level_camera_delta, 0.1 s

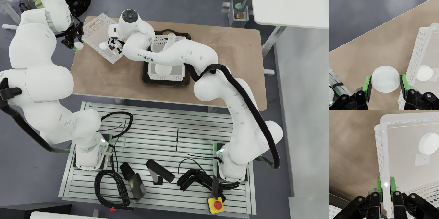R -223 1029 788, -26 94 21, -71 -34 61, 12. L -463 974 765, 0 100 0, 48 0 87, 51. Camera 1137, 2 93 36, 100 -2 0

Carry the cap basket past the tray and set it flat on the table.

R485527502501501500488 L511505530500498500460
